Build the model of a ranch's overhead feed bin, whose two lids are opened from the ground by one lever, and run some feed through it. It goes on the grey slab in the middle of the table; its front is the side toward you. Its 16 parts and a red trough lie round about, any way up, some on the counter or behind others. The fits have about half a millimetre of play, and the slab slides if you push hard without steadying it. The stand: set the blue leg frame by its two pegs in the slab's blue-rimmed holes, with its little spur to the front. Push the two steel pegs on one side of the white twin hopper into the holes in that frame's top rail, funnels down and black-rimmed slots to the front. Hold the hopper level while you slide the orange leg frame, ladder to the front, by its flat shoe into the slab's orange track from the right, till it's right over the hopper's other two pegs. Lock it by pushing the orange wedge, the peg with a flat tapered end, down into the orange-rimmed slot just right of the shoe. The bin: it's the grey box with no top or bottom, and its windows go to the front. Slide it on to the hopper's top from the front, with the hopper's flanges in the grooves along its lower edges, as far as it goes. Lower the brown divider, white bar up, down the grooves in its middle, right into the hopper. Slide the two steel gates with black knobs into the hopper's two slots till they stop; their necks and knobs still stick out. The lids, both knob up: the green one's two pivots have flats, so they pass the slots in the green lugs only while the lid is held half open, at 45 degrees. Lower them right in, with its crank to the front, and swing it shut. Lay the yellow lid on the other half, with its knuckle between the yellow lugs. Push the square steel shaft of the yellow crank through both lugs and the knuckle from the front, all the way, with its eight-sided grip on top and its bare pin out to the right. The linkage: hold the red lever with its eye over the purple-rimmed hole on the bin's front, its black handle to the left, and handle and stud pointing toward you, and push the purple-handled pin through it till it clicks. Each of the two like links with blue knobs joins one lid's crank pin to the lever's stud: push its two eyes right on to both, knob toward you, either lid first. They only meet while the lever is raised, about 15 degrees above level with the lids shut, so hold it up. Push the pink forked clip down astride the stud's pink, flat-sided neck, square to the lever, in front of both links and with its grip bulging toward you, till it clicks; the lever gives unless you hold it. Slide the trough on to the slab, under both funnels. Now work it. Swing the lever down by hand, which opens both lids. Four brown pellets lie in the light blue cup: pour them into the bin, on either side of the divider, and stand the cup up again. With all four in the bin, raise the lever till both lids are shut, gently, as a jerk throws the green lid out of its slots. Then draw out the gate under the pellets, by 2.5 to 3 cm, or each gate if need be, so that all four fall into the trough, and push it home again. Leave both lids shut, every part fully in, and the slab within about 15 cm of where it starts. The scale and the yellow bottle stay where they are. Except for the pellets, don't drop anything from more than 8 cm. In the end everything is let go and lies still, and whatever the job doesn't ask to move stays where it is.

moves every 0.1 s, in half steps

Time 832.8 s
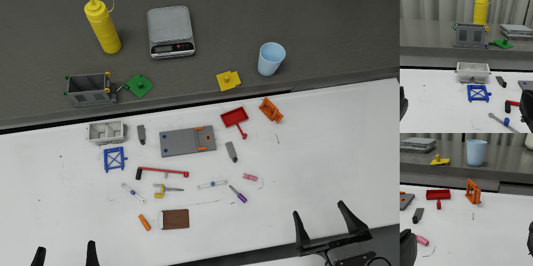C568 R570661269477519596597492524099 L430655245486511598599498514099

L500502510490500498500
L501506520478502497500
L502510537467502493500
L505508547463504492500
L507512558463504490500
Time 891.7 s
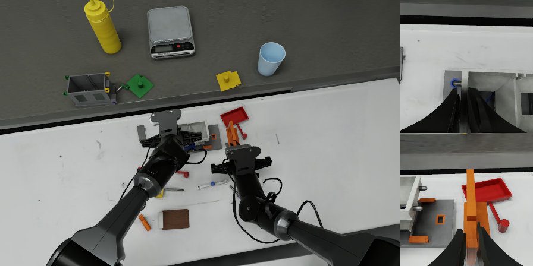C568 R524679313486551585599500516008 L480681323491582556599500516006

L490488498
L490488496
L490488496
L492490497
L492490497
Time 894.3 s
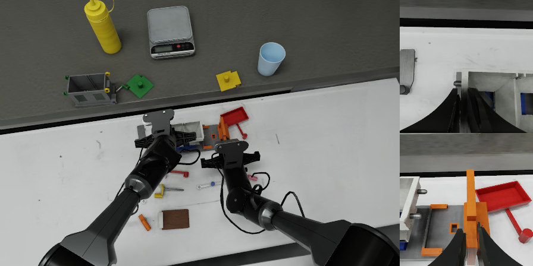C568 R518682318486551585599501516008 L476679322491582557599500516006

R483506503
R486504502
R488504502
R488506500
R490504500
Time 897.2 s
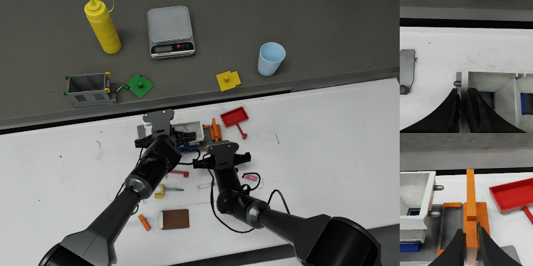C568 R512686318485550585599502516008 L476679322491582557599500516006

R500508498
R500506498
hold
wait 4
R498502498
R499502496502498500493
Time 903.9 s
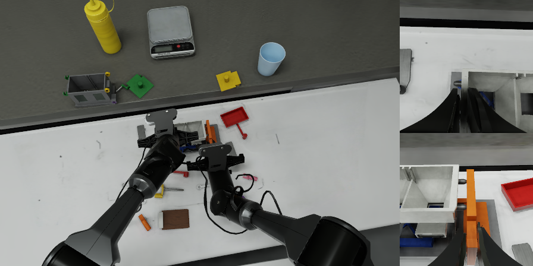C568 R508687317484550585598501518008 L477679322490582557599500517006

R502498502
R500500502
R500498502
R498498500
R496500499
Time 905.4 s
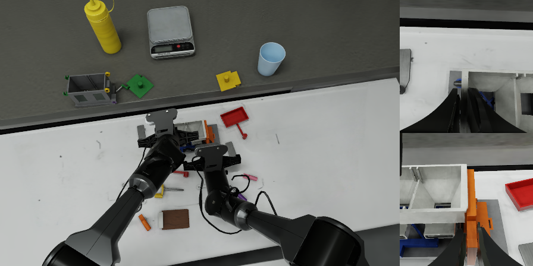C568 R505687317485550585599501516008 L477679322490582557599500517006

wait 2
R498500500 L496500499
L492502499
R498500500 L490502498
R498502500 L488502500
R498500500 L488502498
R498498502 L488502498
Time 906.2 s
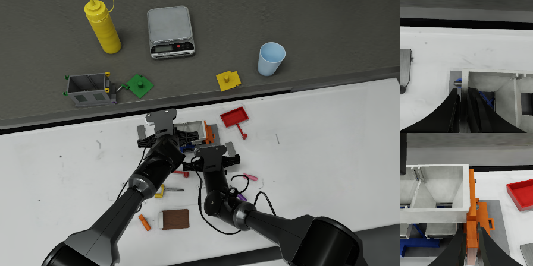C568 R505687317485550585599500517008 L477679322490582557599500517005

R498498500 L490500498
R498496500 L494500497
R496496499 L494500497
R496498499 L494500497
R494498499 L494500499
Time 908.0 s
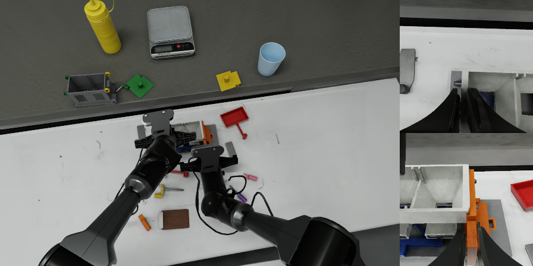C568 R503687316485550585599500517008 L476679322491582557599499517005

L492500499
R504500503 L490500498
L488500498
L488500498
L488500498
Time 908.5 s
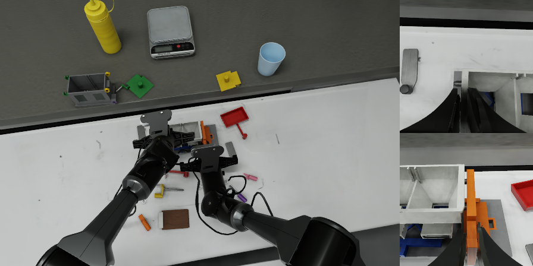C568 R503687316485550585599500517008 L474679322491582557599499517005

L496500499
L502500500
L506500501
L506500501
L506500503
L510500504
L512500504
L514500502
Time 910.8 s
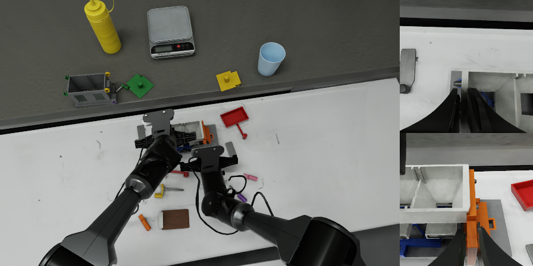C568 R503687316485550585598501517008 L476679322490582557599500517005

R524502504
R528502504
R530502505
R530500505
R530500505
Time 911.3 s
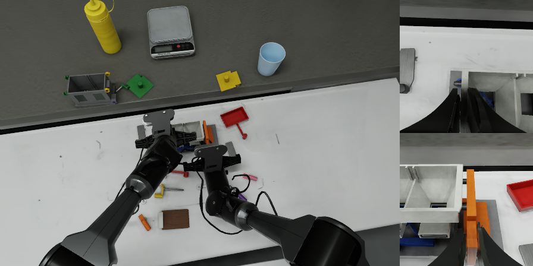C568 R506687317484550585598500518008 L476679322490582557599500517005

R530502505
R528502504
R526502504
R526500504
R524500504
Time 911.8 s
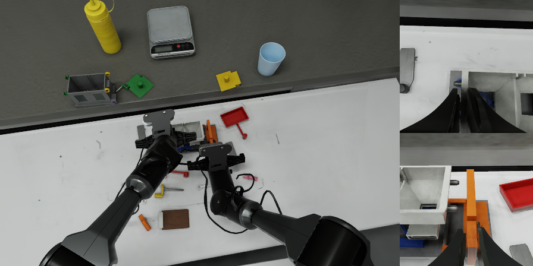C568 R508687317485550585598500518008 L476679322490582557599500517006

R520502501
R516502501
R514502500
R514502500
R514502500
R512502502
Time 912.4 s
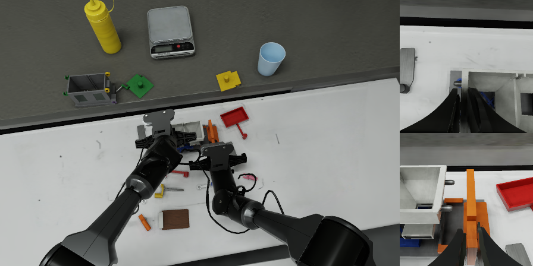C568 R510687317485550585598500518008 L476679322490582557599500517006

R508502501
R506500501
R504500501
hold
hold
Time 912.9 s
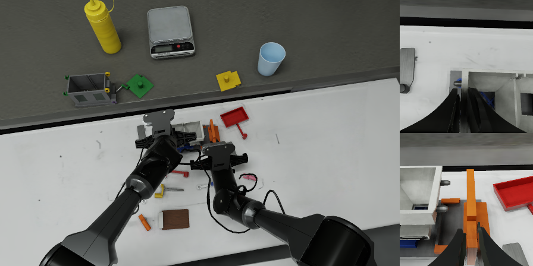C568 R510687318486551585599500517008 L476679322490582557599500517006

hold
hold
R500502500500500500514 L471496493
R500500500500500500510 L443492487
R500500500500500500507 L439492486
R499498492 L432488485
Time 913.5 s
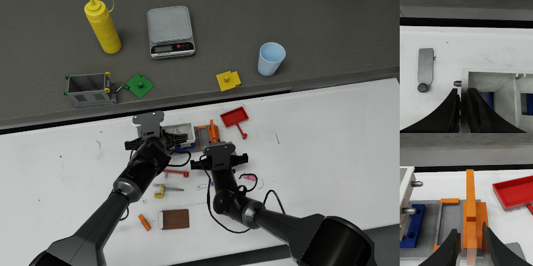C568 R511687318486551585599500516017 L468678320489582557599501517006

R500494486 L430488481
R499492482 L422488479
R496492485 L447494488
R497488481 L448496486
R500484474 L440496482501502496495
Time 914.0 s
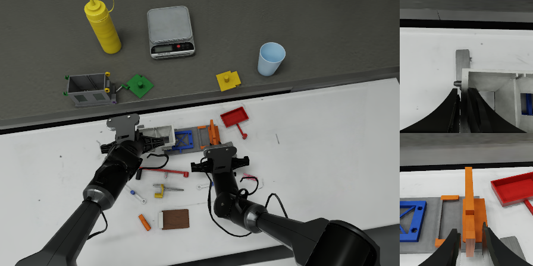C568 R511686315486551585599501515017 L455676317489582557599501517006

R503482470 L432496479
R502480474504490499510 L422500483
R502478478504484501510 L421506485501502496495
R499478484504480501505 L431510489
R492480489504476503513 L433520491
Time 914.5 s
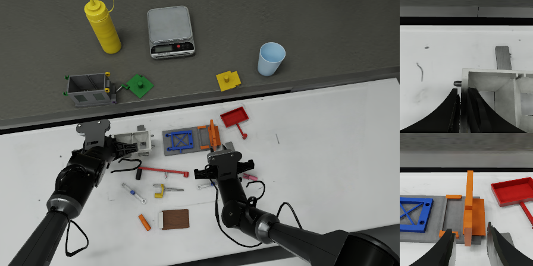C568 R512681311481550585598501521026 L438675312490582556599502515006

R491484492504472503512 L430528495
R491490494504474501506 L441526499
R491492494504472501513 L439530502
R491492494504472503513 L435534504505500497495
R492494497502480502507 L453530505
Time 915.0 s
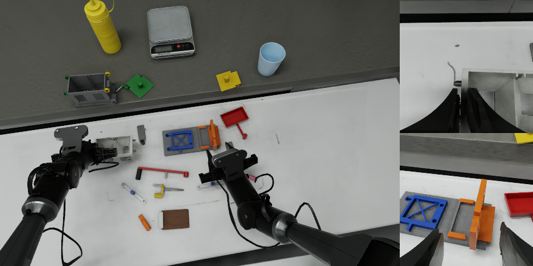C568 R512677310464547581592502540049 L423679309491582556599502513006

R491494494502480502513 L463532506
R492492497504478503512 L468532507503496494495
R494492497504474503518 L476536508503496494495
R494490497504474503513 L483540507503494494495
R492490497504474503519 L493542507503494494495
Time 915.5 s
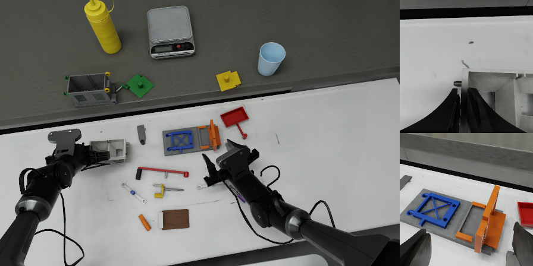C568 R511676309451545575584501555076 L419684309492582556599502511006

R494490497503476505513 L497542508503494494495
R494490497503476505519 L497532508503492494495
R494488497503478507513 L497522508503492494495
R492486499503476507508 L497514508503492494495
R492484499503476509500 L497514506503492494495
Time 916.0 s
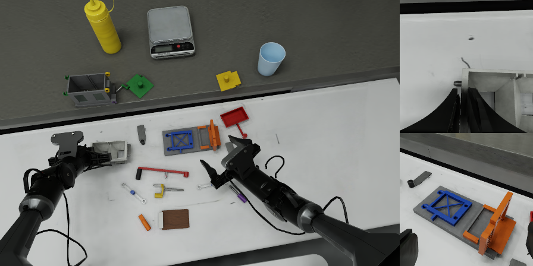C568 R511675308438544565573500569098 L419687309493582557599501511006

R492480501505476509500 L497514506503492494495
R490476500504476511500 L497514506503492494495
R488472502504474511500 L497512506501494496495
R487468504506472513500 L497506504
R487466504504470513500
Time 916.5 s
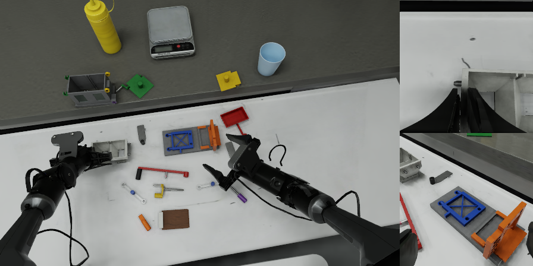C568 R511672306425541552557498582098 L418688310493582557599500514006

R489468502502468512500
R489478504498478510500
R491482505498482510500
R491484507496486510500
R492486509496490512500
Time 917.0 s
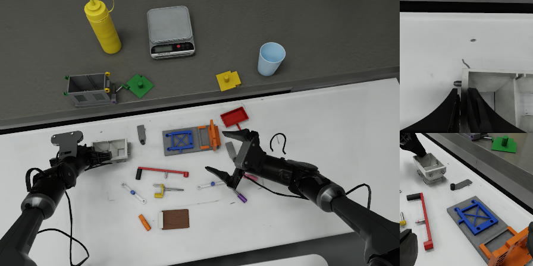C568 R510667305416538538540496592098 L418688310492582557599499514006

R494490511494496511500
R494494513492502511500
R495496517492506509500
R495496519492508509500
R495496519492508509500
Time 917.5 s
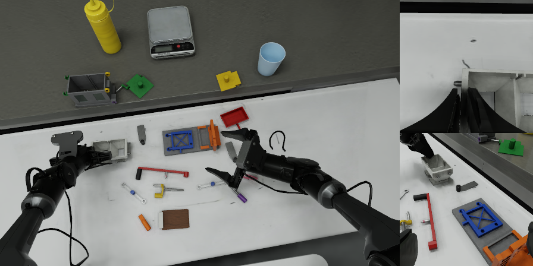C568 R510667304414538535537497593098 L418688310492582557599499514006

R497496516494508509500
R498496512497506508500
R499496506
hold
hold
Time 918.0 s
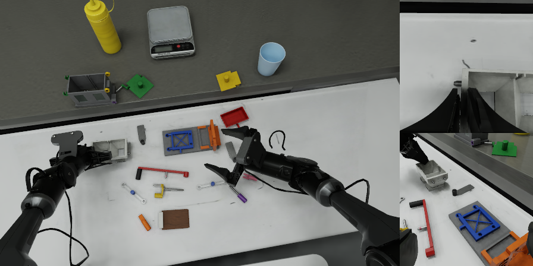C568 R509667306414536537540501592098 L418688310492582557599499514006

hold
hold
R523496498503510494500 L500500498500500500514
R543492495504520490500 L500500498500500500510
R566490490506532485500 L501492494500500500506
R577490490507540481500 L503482492
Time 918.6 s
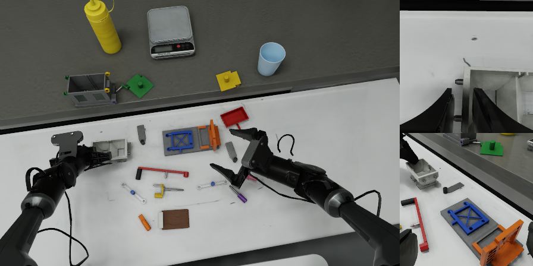C568 R515664305420537547549496587098 L418689310492582556599499514015

R584492491505544479500 L504466488
R585494489503544478500 L503452484
R585498487502544478500 L520452487502500500508
R585500485500542476500 L537458494502502498508
R585502485494542477500 L560472504498502498516
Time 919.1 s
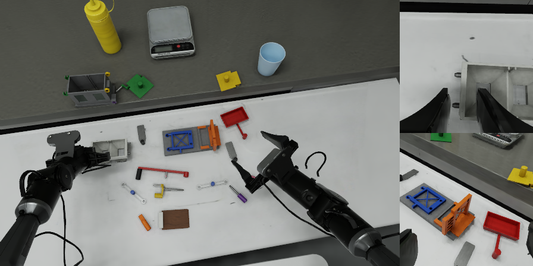C568 R532659304444543571572484567098 L420683307492583555599499515026

R587502486489542478500 L583482513498504498513
R561510487489528482500 L565484514500502498506
R555512486486524486500 L566482521500500498512
R555512485484524485500 L573482526500502498512
R553508486486522486500 L573484526500502498506
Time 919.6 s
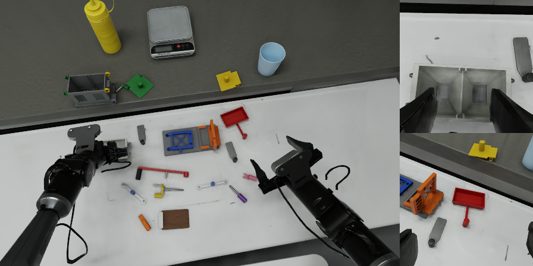C568 R546658302464552578584482551098 L434681311494584554599498515046

R553504488483524489500 L579486525498502500512
R554498492483524491500 L583488523498502500512
R554496492483522491500 L585486524496502499506
R556498493481522491500 L587486524496502497512
R556498493479522493500 L590484522496502497512
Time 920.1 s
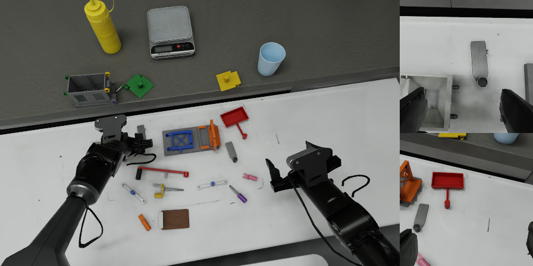C568 R555656300478561576593488536098 L450680316495586551599497514066

R556498493479522493500 L590484520496502499506
R556498493479520495500 L592484519496502499512
R558498491481520495500 L591484517496502499512
R558498491481520495500 L591482517496502499506
R558500489478520497500 L587484512494502499512
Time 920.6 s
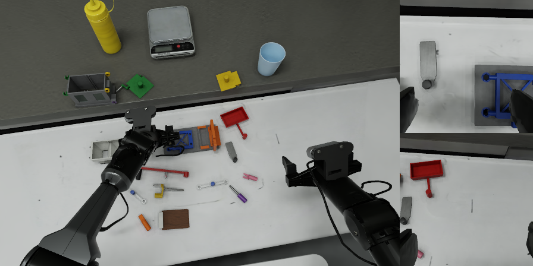C568 R564654299487569571597494523098 L466680320497588547599496514081

R556502489480520497500 L582484509496502501511
R551504488480516497500 L570484503496502501505
R544506489483512495500 L561484502
R532508493487508494500 L537482498
R527510494489506494500 L527486494498502502507
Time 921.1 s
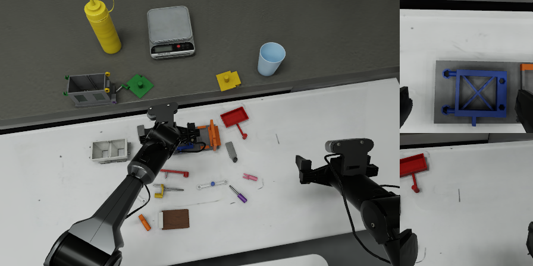C568 R572652297493575566599500511098 L480681322497590543599496514093

R527510494491506494500 L522490491497502504507
R529510495491506494500 L522492489495502503500
R525508494491506492500 L522492487
R523508494491504492500 L520490489498502502500
R523508494491504492500 L520488489498500502500
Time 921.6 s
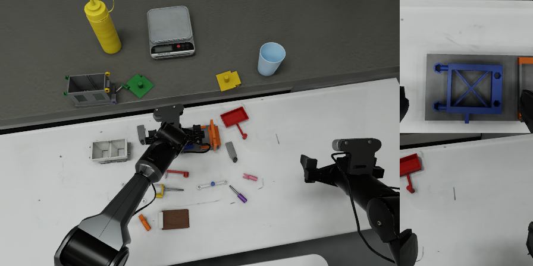C568 R575652297494576565600502507098 L483684322496591540599498514098

R527510494489506492500 L520488489
R525510494489504494500 L520488487497502504500
R519510495491502494500 L516484490
R515512496491500492500 L509480491
R511514496491500491500 L505476493
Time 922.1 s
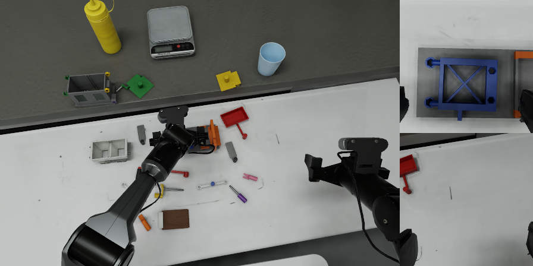C568 R577651297495577564600504503098 L485686321495592538599499514098

R513514496491500491500 L505476493
R511516496491500491500 L505476493
R511514496493498491500 L505476495
R509514497493498493500 L505476495
R506512499495498495500 L500478498
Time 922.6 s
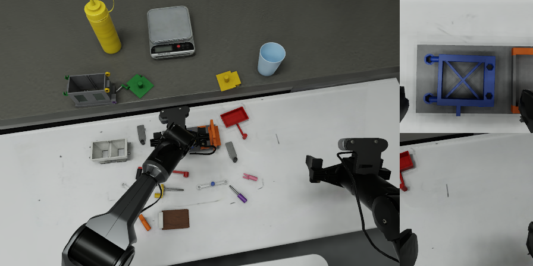C568 R578652296497578562600501503098 L486685320495593537599500514098

R504510499 L500484500
R504504501 L498492502
hold
hold
hold
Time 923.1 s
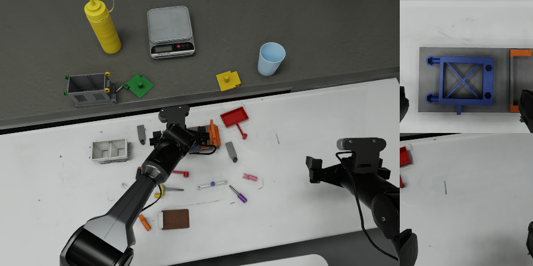C568 R578653296498579561600500504098 L486683320495592538599500513098

hold
hold
hold
L497516506500498500484
L496532512500498498484
L495546515500498498492
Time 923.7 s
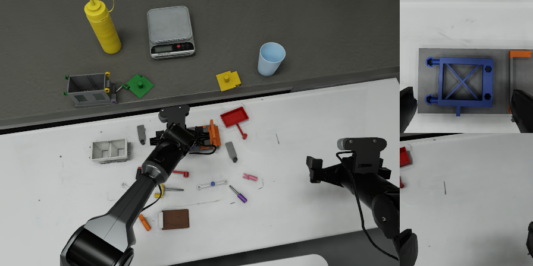C568 R579653296498579561600500504098 L486684321495592539599499513083

L495554517
L494548511
L492544511
L492538511
L492538511
